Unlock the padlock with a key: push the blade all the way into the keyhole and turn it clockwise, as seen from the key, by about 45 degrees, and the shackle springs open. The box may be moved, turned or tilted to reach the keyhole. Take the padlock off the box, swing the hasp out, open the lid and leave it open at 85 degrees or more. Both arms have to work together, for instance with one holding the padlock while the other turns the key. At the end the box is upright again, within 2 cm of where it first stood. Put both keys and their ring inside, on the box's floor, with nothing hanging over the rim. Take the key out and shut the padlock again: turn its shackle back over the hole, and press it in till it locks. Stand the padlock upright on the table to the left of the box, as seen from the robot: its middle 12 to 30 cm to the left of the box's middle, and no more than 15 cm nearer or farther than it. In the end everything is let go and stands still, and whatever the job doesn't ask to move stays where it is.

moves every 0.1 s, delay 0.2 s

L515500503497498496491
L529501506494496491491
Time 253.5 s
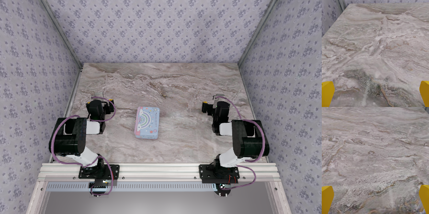C560 R578720387514545588599492489093 L409719386479542588598509519093

L538499510492494489495
L538494512492491487491
L534496510491488486491
L530500506490487486495
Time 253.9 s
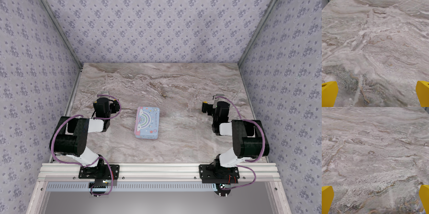C560 R578720387514545588599492489093 L421720389485550585599502516081

L531505504488487487490
L532509503486487487490
L532509503486487488495
L533507503487487488491
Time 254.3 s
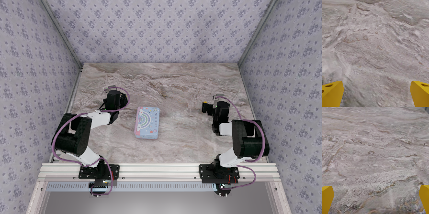C560 R578720387514545588599492489093 L435718393487559580597490523068

L533507503487487488491
L533507502487488488495
L534507502487488488491
L536506502487489488491
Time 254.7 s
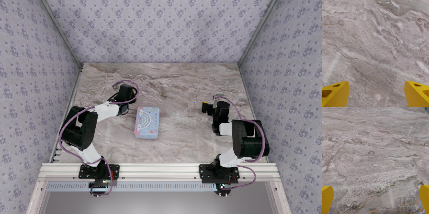C560 R578720387514545588599492489093 L448719396491569572593479531060

L536507501487490488494
L538507501486491487490
L539508500485491487490
L539508500485491487495
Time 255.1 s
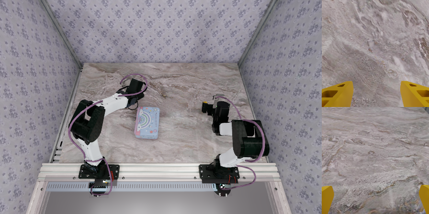C560 R578720387514545588599492489093 L460719399495576565587471541047

L541508499485492487491
L541509497484492487491
L540509497485492488495
L541509497484492488490
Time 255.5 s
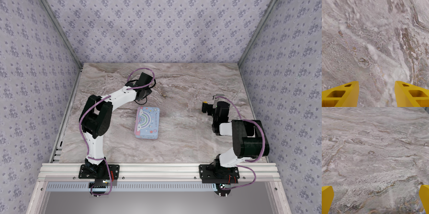C560 R578720387514545588599492489093 L474719403503582557579463549034

L540509496484492488490
L538509496484493489495
L525510493487494492500
L520510491487495494491
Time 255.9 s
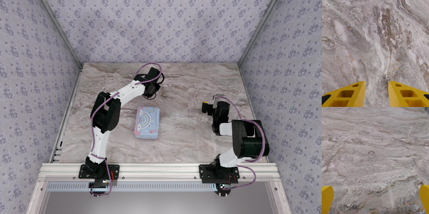C560 R578720387514545588599492489093 L488719406512586549570458558025

L517510491488495495491
L519508494490496495494
L517509493491497496500
L514509492491498498500
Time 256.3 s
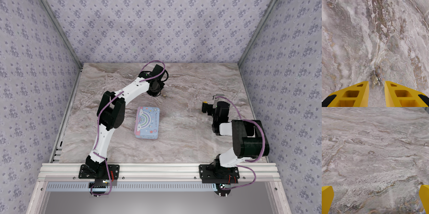C560 R578720387514545588599492489093 L494719407517588544564457563017

L512509493492498498500
L510508493492498499500
L510508492492498499500
L510508493493498499500
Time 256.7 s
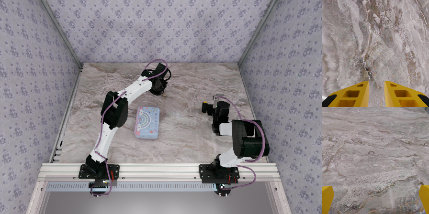C560 R578720387514545588599492489093 L498720408520589541561456566016

L509509492493499499500
L505509491494499500500
L503509492494499501500
L502508492495499502500
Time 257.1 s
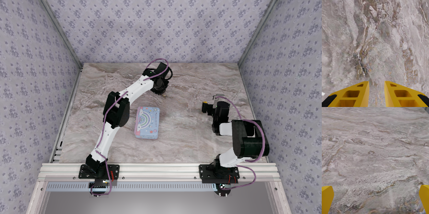C560 R578720387514545588599492489093 L501720408522590539559456568016

L502508493495500502500
L502508493496500502500
L501508493496500502500
L501507493496500502500
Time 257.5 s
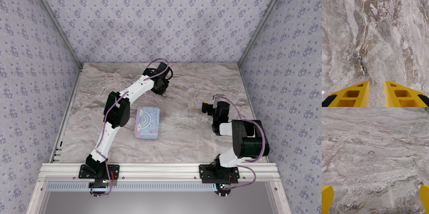C560 R578720387514545588599492489093 L501720408521590538559457569016

L500505495
L500502498
hold
hold
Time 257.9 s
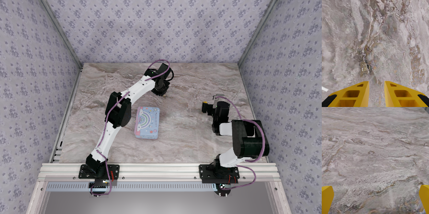C560 R578720387514545588599492489093 L502722406520592535560461570016

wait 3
L501502499504501506500
L503504496508502513500
L504505495512503520500
L503507495514504524500
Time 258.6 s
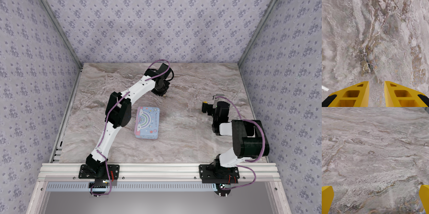C560 R578720387514545588599492489093 L502722405518592536561461569016

L499507497515504527500
L493504501516504528500
L491501503517503529500
L490499503518503529500
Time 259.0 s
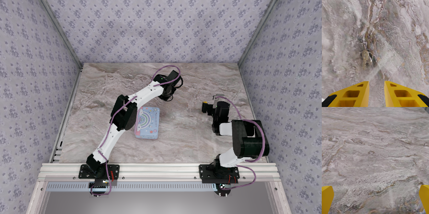C560 R578720387514545588599492489093 L507725401502589545572467561016

L491499502518504530500
L492498501517504530500
L492499501517504530500
L492497501517503530500
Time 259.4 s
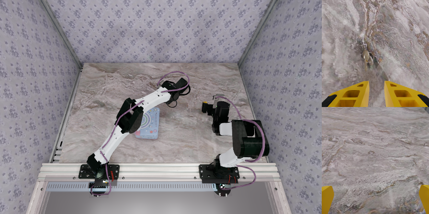C560 R578720387514545588599492489093 L509727399486580558581476554016

L490497502516503527500
L490497504514502524500
L489495505511501518500
L489497507509500514500
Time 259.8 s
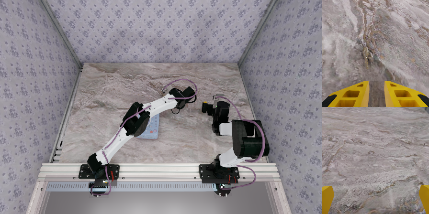C560 R578720387514545588599492489093 L510730398473569567587488548016

L490498508507500510500
L491500507506500508500
L492501507506500507500
L492502506505500507500
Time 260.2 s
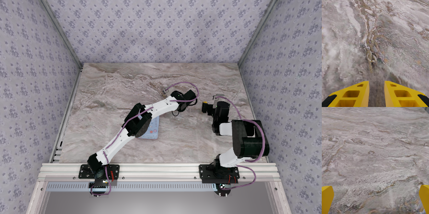C560 R578720387514545588599492489093 L509730398468564570588493547016

L492503504504500507500
L491503504504500507500
L491502504504500507500
L491502503503500507500
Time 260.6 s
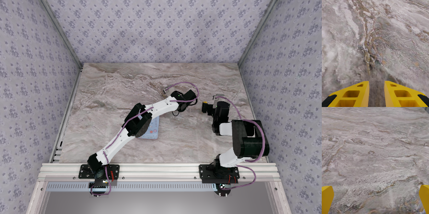C560 R578720387514545588599492489093 L509730399469563571588492546016

L491501503503499507500
L492500503503499505500
L494501502502499504500
L496500502
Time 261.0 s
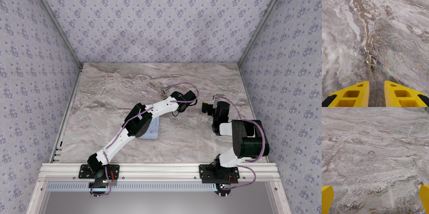C560 R578720387514545588599492489093 L508731399466561572588494546016

L499499501
hold
hold
hold
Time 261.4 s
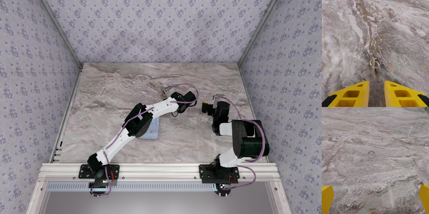C560 R578720387514545588599492489093 L507731399464559573588496546016

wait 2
L501498501
L501498501
L501498501
L502498500
L501498500
hold
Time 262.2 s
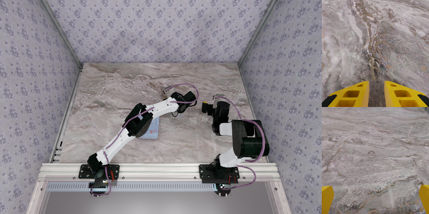C560 R578720387514545588599492489093 L507731400465559573588496546016

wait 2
L498501501
L497502503
L496503505
L494504506
L493505507
L493506507
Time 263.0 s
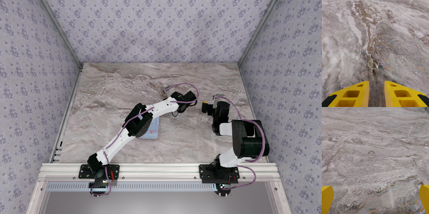C560 R578720387514545588599492489093 L507731400465559573588495546016

L494506506
L496506505
L497506503
L497506502
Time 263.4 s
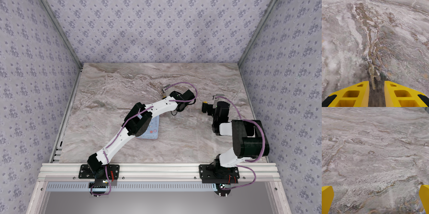C560 R578720387514545588599492489093 L506731402464558573588495547016

L497506501
L497506500
L497506500
L498504500
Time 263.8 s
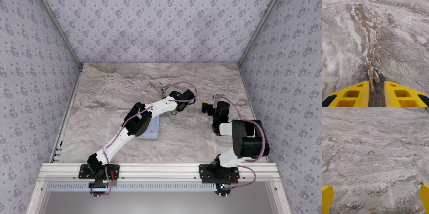C560 R578720387514545588599492489093 L506732402464558573588496547016

hold
L501497501
L501497500
L501497500
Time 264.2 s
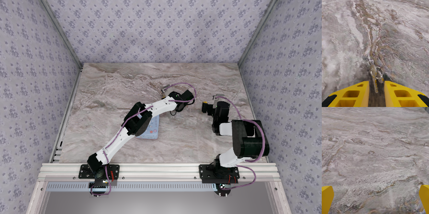C560 R578720387514545588599492489093 L505733403464559572589496546016

L500497500
L500497500
L500497500
L501496500
L501496500
L500496500501500500492
L500496500501500500492
L499498501
L499499502
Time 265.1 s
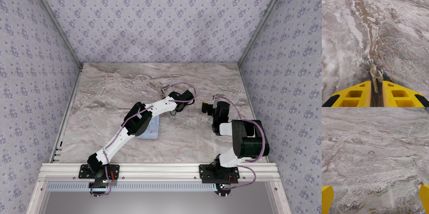C560 R578720387514545588599492489093 L505734402465559572589497546007

L499500502
L498501502
L498501502
L498501501
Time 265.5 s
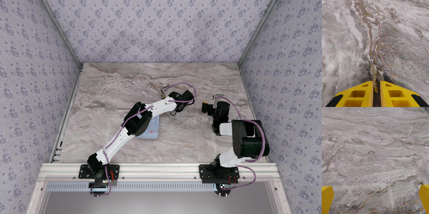C560 R578720387514545588599492489093 L505734403465559573589496546007

L498501501
L498501501
L498502501
L498501501
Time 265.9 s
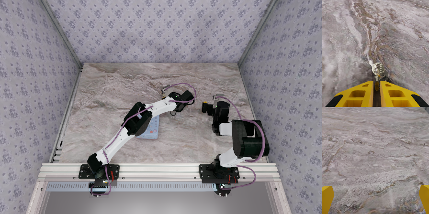C560 R578720387514545588599492489093 L505734403465559573589496546007

L498501500
L498501500
L498502500
L498501500
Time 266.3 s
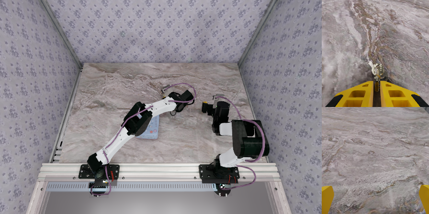C560 R578720387514545588599492489093 L505734403465558573589496546007

L498501500
L499501499
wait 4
L500500500
L500499501
L500499503
L499499504
L499501504
L500502503
L500502503500500499495
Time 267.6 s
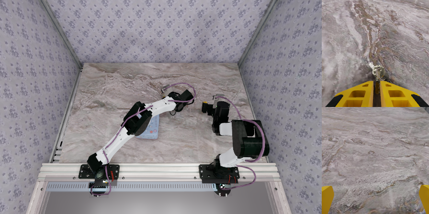C560 R578720387514545588599492489093 L504734404465559573589496546007

L501502502500500499495
L501502502
L501502501
L502502500
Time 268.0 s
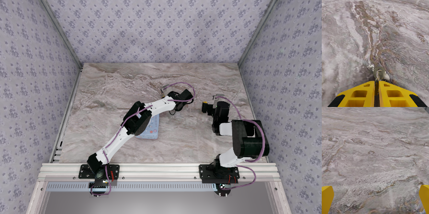C560 R578720387514545588599492489093 L504734404465559573589496546005

L502502500500500500507
L502502500
L502502501
L502502501
L502502501
L502501501
L502501501
hold
L499503500
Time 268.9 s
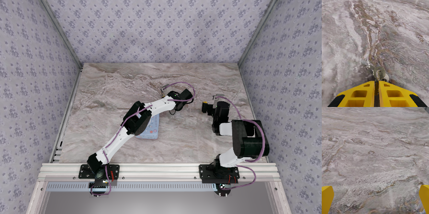C560 R578720387514545588599492489093 L505734404466560573589495546005

L498504499
L498504499
L498502499
L498502499
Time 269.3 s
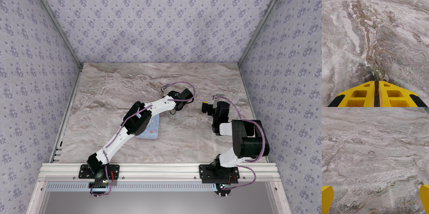C560 R578720387514545588599492489093 L505734405466559573589494546005

L498502499
L498498499
L498495499
L500494497
L501494494
L503493491
L504493490
L506493489
L508492488
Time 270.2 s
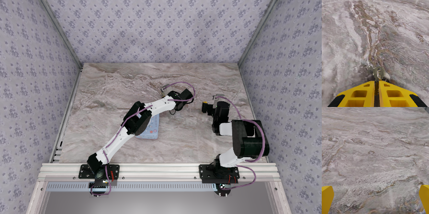C560 R578720387514545588599492489093 L504734404465559572588496547005

L508491488
L507491488
L506491491
L505491493
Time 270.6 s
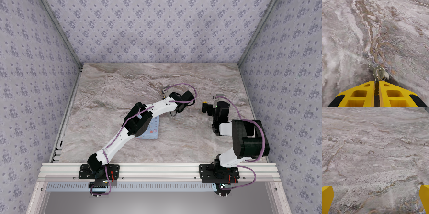C560 R578720387514545588599492489093 L506734401464559572589497546005

L504491495
L504491496
L504491497
L504491497
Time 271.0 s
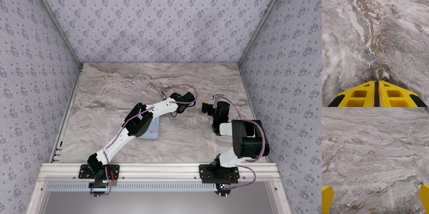C560 R578720387514545588599492489093 L506734400464559572588497547005

L504492497
L502494498
L500494500
L499494501
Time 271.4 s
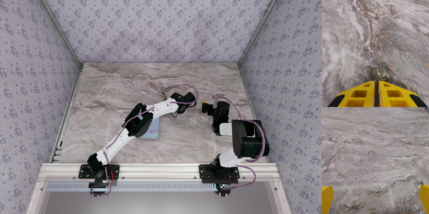C560 R578720387514545588599492489093 L507733399464559572588497546005

L499495502
L500495502
L500495502
L500495502
L500496501
L500496501
L500496501
L500496501
L500497501
L500496501
L500497501
L500497500
L501497500
L501497500
L500497501
L499492499499502499500
L499486497497505499500
L498478494495508499500
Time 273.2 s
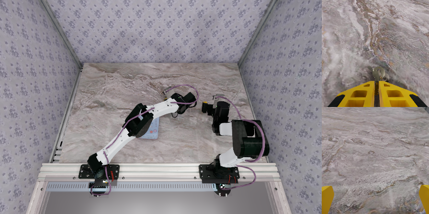C560 R578720387514545588599492489093 L507733399464559572588496547005

L499475493492511498500
L500473492490514497500
L500474491488516497500
L501487494490513498500
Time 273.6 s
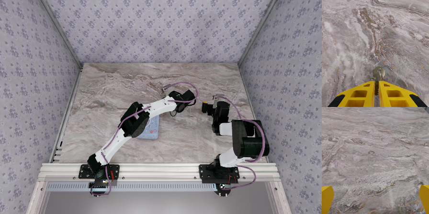C560 R578720387514545588599492489093 L505722396469561573591498540005

L503499498492509498500
L505512499494506499500
L505519499494504500500
L504518499495503500500
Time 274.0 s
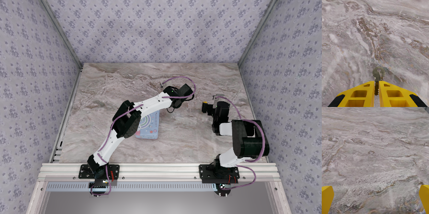C560 R578720387514545588599492489093 L504714395476565572594499533005

L503517499495503500500
L503516500496502500500
L502515500497501500500
L501512501
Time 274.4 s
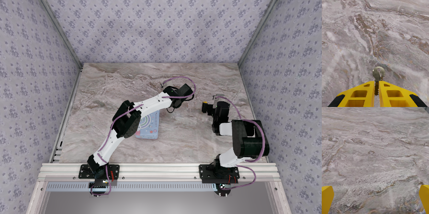C560 R578720387514545588599492489093 L505715395478568570595499531005

L500511500
L500511500
L499510500
L499507500
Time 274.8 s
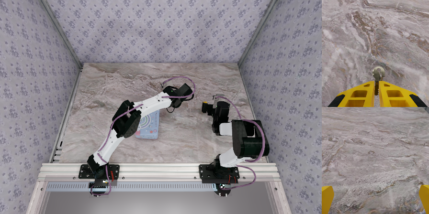C560 R578720387514545588599492489093 L505716395479568570595498530005

L499503500
hold
hold
hold
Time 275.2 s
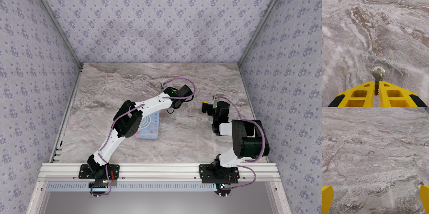C560 R578720387514545588599492489093 L505718395478569569595500530005

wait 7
L497484497498502503500
L495469495496504506500
L494461494494506507500
L489452488492507509500
L482454480489508512500
L482464480490507511500
L476468473489508510500
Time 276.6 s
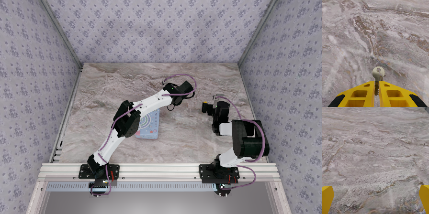C560 R578720387514545588599492489093 L504710394476570567596508526005

L471469467488508510500
L472469469490507508500
L471470467490507508500
L469477464489508509500
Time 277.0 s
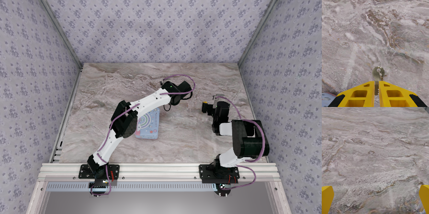C560 R578720387514545588599492489093 L497707388471574560596522519005

L470482464489507509500
L480482474485522518500
L490481484481537526500
L495482489477550534500
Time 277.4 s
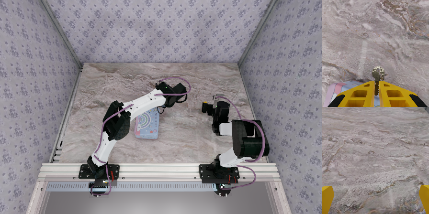C560 R578720387514545588599492489093 L489705381467577555594534509005

L496483489475556539500
L496483490473560541500
L495483490473561542500
L495483491472562543500
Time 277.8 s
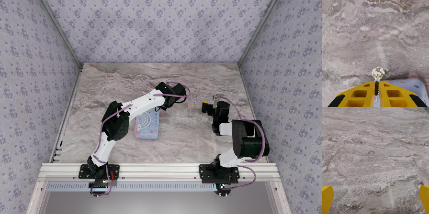C560 R578720387514545588599492489093 L489705381467577554569559458005

L496483490472562543500
L496482491472562543500
L496482491472562543500
L497482491480546531500
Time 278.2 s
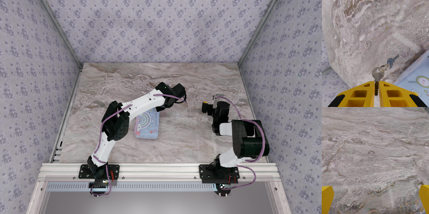C560 R578720387514545588599492489093 L489705381466578553507558419005

L497482492487529519500
L494483488489517502500
L492484485488511491500
L492484481485508483500
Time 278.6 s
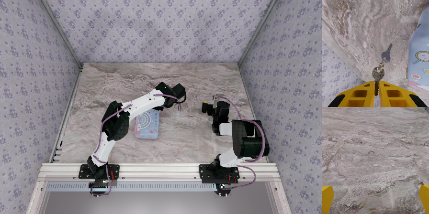C560 R578720387514545588599492489093 L490705381466578552464540416004

L494481485486506477500
R486497495501495501492 L499483486487505476500
R471494490502489502492 L503487484488506477500
R461492485503485502495 L507489484489506479500
